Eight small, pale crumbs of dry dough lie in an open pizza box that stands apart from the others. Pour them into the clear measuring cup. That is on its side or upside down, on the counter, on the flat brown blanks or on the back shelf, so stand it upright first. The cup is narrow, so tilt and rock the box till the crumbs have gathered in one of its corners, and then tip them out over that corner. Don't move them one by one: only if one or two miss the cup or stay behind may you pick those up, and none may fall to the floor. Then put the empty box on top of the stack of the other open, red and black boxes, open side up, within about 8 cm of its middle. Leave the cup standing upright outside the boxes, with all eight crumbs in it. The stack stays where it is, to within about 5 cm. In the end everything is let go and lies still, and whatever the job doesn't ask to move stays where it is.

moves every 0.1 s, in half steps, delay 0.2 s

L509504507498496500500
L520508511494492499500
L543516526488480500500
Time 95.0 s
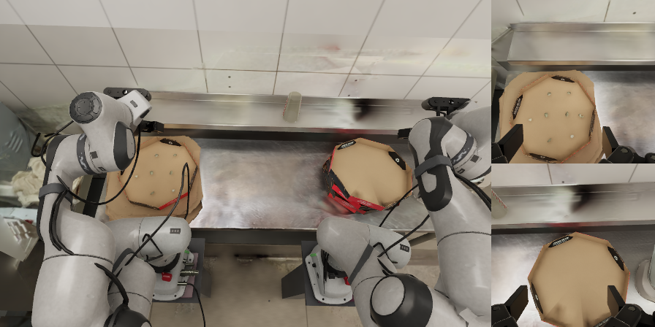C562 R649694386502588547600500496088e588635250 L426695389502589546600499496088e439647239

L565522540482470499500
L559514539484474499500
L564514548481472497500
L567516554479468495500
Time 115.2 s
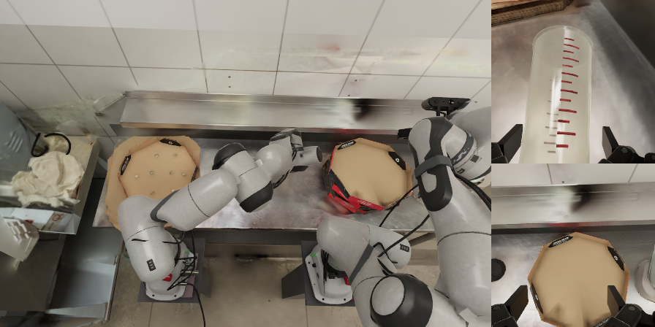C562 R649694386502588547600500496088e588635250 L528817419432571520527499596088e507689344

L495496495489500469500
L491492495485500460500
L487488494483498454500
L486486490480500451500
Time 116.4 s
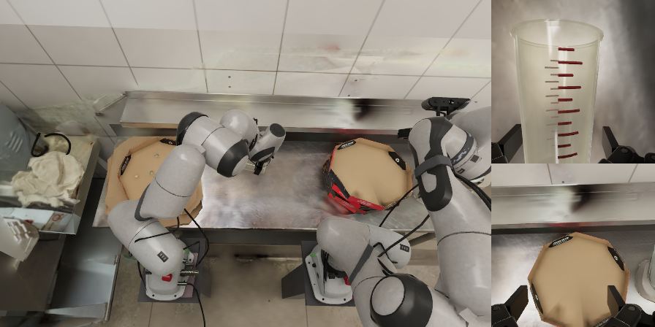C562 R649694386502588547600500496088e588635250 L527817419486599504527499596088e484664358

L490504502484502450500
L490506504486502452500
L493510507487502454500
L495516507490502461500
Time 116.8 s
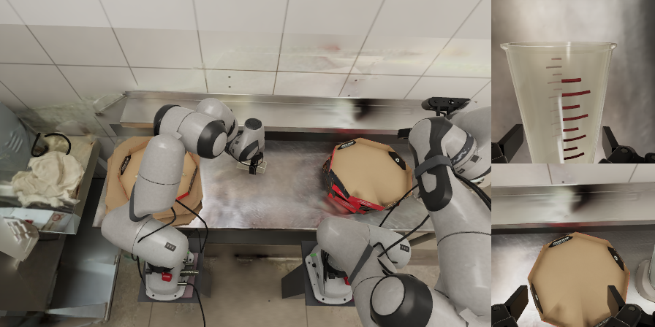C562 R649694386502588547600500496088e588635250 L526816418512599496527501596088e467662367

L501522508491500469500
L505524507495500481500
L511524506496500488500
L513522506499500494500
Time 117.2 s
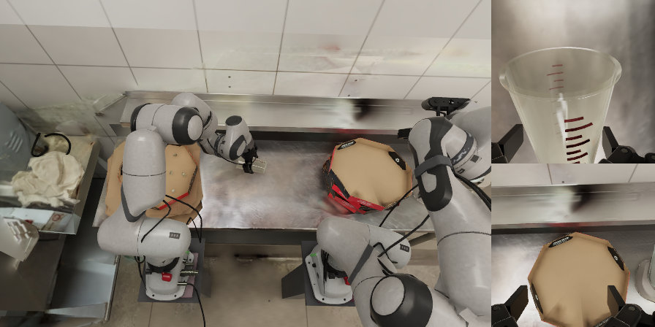C562 R649694386502588547600500496088e588635250 L524814418528596491528501596088e452663373

L511520508
L506520511
L502520512
L502518512
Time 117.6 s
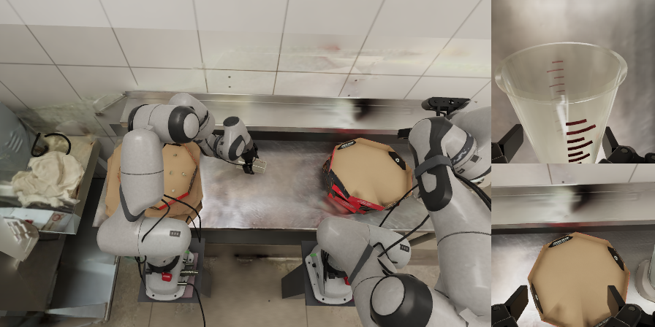C562 R649694386502588547600500496088e588635250 L525815417532594490528501596088e449665375

L500514512
L499508508
L499504506
hold
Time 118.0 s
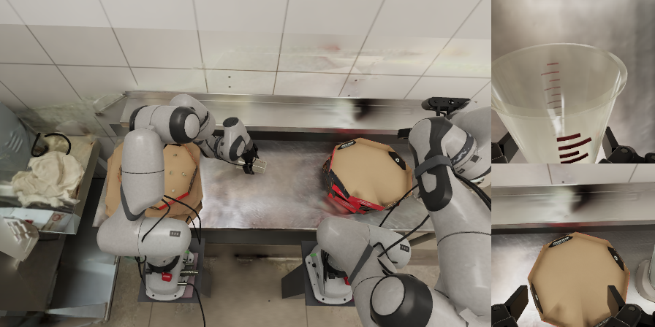C562 R649694386502588547600500496088e588635250 L525817418534594490527500596088e449667376

hold
L495500497
L495498495
L495498495
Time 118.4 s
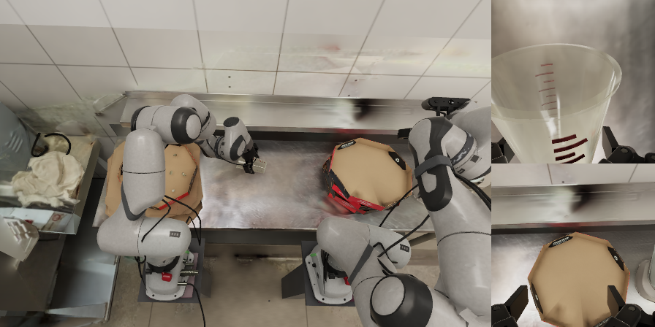C562 R649694386502588547600500496088e588635250 L526817419533594491528500596088e450668376

L495498495
L495498495
L495498495
L495498495
L495498495498500500460
L495498495498500500460
L495498495498500500460
L495498497498500500460
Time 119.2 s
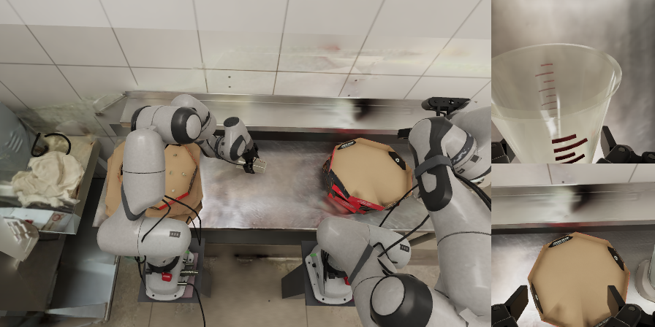C562 R649694386502588547600500496088e588635250 L526817419533594491528500596080e450668376

L495498497498500500460
L495498497498500500460
L495498497498500500460
L497498496
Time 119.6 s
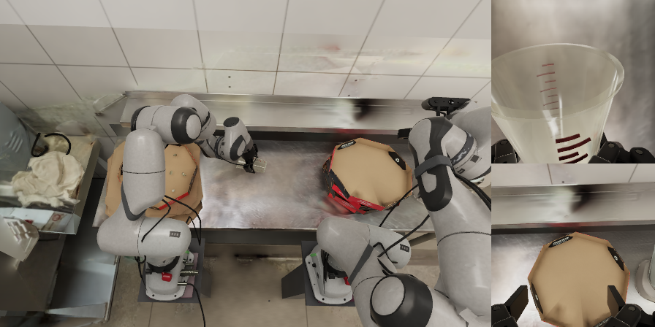C562 R649694386502588547600500496088e588635250 L526817419533594491527500596072e450668376

L498498498
hold
hold
L502488500
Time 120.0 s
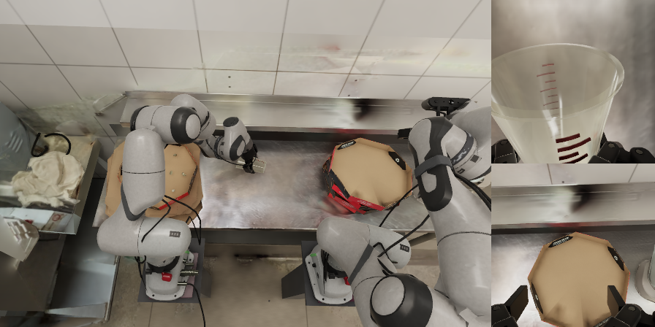C562 R649694386502588547600500496088e588635250 L525817418533594490527501596072e450668376

L504476501
L498472500503500506490
L492466501504498510490
L477456498506496523490
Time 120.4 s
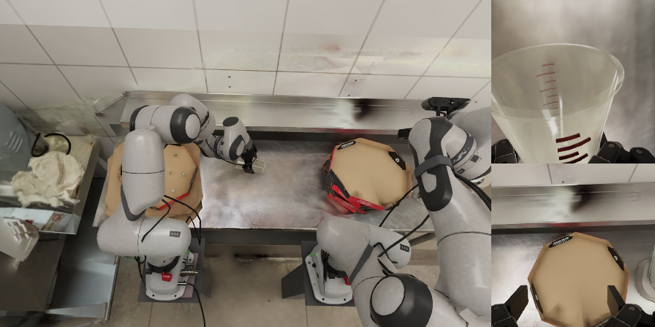C562 R649694386502588547600500496088e588635250 L524817418532594489528502596072e450667375

L463450494508494535490
L452444491512492547490
L448436490514492552490
L445436488515492556490
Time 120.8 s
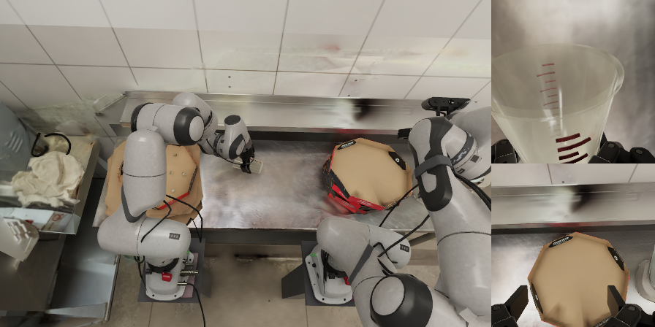C562 R649694386502588547600500496088e588635250 L520815417525596489527503596072e453662373

L441440487515494556490
L440452489517494556490
L436462490517494556490
L436472490517492556490
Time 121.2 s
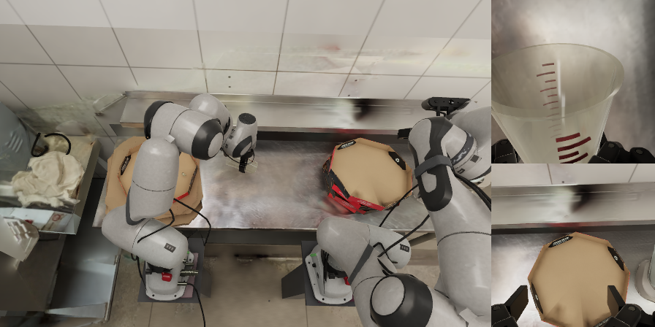C562 R649694386502588547600500496088e588635250 L510807414495600494522507597072e469651359

L438478492517492556490
L442484493517494554490
L445488499517496554490
L448492504517496556490
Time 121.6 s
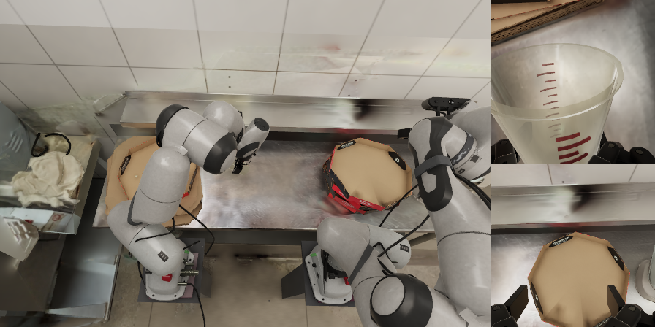C562 R649694386502588547600500496088e588635250 L498803410467595498517508598072e478648350

L449498510517496556490
L451504512519498556490
L452510516519500558490
L452514516519500558490
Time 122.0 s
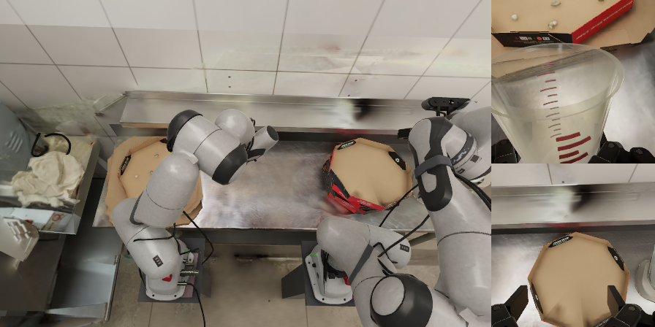C562 R649694386502588547600500496088e588635250 L488800407446584499511509599072e484649346

L454518517519500558490
L473520523517502542490e574586482
L480526526516504538490e572590480
L484528525516504534490
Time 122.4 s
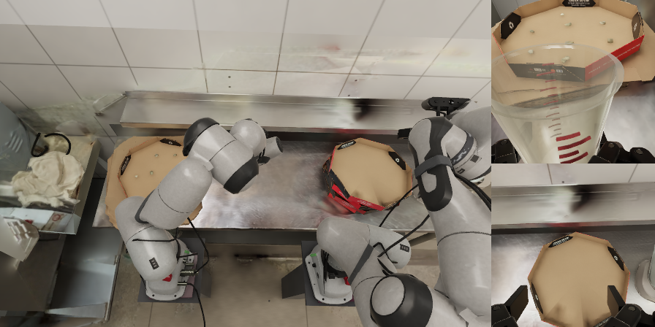C562 R649694386502588547600500496088e588635250 L478799403425566499506508600072e492657344

L487528518513502532490
L499528516512502522490
L505532517511502517490e546570481
L509532519510502511490e541564477
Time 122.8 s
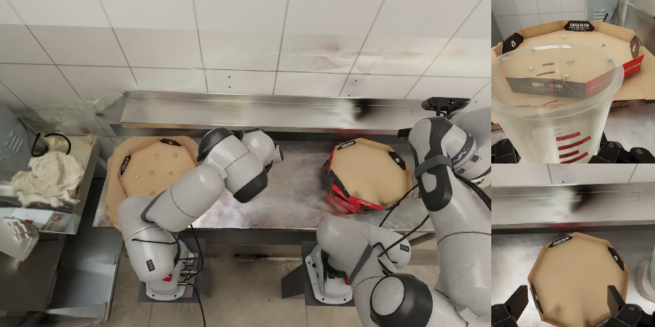C562 R649694386502588547600500496088e588635250 L471801404413550502505505600072e501667342

L511530518510502511490
L513530516508506511490
L513528516506506509490
L515530516505506505490
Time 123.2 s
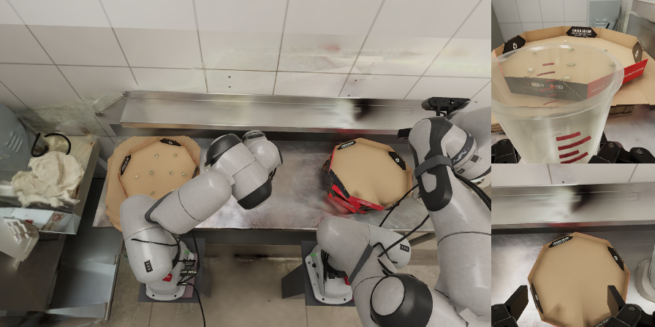C562 R649694386502588547600500496088e588635250 L469804403411545501503502600072e505673340

L515532518505504503490e527552479
L517526518504504501490e525544480
L519522519504506501490
L521522519502508502490
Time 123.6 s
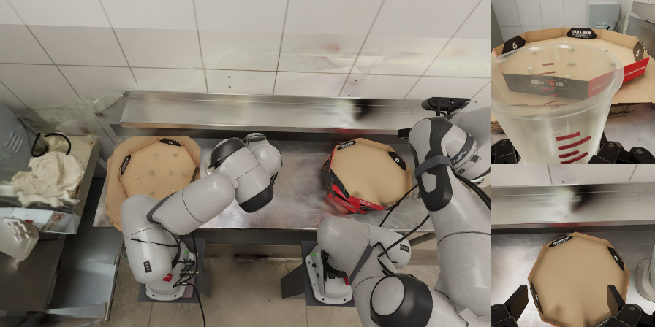C562 R649694386502588547600500496088e588635250 L468806403410543501502502600072e506676339

L521520519502508500490
L519520519502508500490
L517518518502506500490
L515518516500506500490
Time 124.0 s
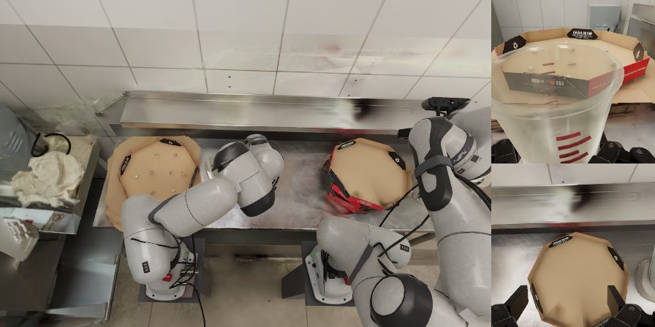C562 R649694386502588547600500496088e588635250 L469806403409542502502501600072e508678337

L510516511
L505510507
L503506504
hold
